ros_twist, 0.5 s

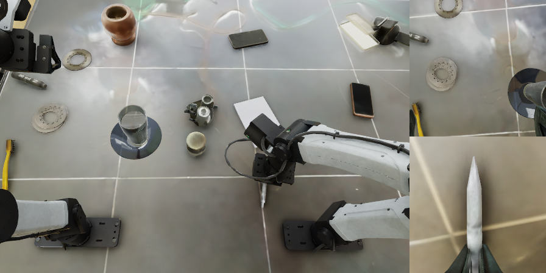R 146 -176 18, -2 0 -100, -19 -98 1, 9. L 283 356 312, 49 1 -87, -1 -100 -2, 98. Camera -84 25 720, 46 -4 -89, 1 -100 4

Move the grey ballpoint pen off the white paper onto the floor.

right_twist: {linear: {x: -0.002, y: 0.002, z: 0.001}, angular: {x: 0.00, y: 0.00, z: 0.00}}
right_gripper: {position: 0.000}
left_twist: {linear: {x: 0.000, y: 0.000, z: 0.000}, angular: {x: 0.00, y: 0.00, z: 0.00}}
left_gripper: {position: 0.098}
